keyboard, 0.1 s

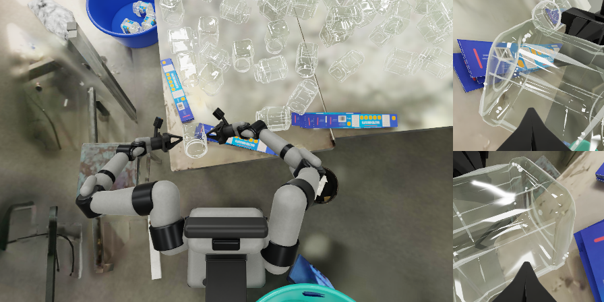R -86 1204 463, -90 44 -2, 28 59 75, 0. L -206 1198 444, 88 35 31, 47 -71 -53, 0. Camera 1320, 0 95 31, 100 0 0

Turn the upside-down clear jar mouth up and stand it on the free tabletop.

R> a5 f3 s4 k4 e2 L> a5 f3 s4 k4 q2 l1
